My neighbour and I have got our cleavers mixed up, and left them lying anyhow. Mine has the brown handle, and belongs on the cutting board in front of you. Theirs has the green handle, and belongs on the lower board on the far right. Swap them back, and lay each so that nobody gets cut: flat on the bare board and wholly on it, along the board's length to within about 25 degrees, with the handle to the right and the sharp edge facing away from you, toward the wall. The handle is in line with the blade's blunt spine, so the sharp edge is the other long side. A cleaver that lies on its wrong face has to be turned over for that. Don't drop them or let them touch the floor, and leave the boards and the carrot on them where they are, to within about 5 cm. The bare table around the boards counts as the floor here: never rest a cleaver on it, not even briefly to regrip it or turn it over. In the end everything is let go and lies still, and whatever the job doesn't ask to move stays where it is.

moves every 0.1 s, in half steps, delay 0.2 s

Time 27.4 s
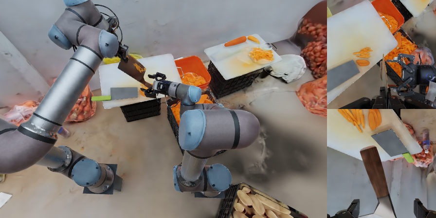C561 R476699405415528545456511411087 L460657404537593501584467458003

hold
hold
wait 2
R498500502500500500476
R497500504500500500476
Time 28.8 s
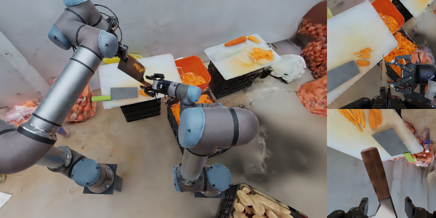C561 R476699406415528545456511411055 L460657404537593502584467458003

R498498500500500500465
R500498500500500500469
R500498500500500500469
R500498500500500500469
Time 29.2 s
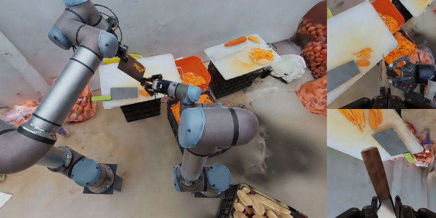C561 R475699406415528545456511411031 L460657404537593502584467457003

hold
hold
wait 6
L500500500498500500540
L500500500498500500540
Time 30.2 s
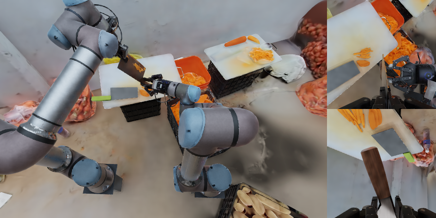C561 R475699406415528545456510411031 L460657404537593502584467457003

L500500500498500500540
L500500500500500500540
L498498502500500500540
L498496502500500500540
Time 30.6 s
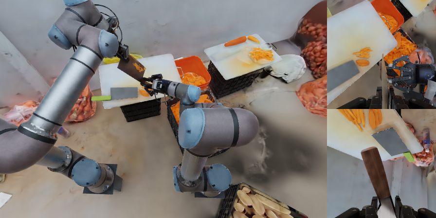C561 R475699406415528545456511411031 L460657404537593501584467458020

L480454501500500500540
L464412500500500500540
L466416498500500500538
L472434497500500500525
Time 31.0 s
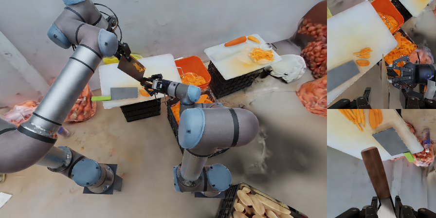C561 R475699406415528545456511411031 L459654404537593501584467458062

L484460497500500500512
L492480499500500500506
L498492500
hold
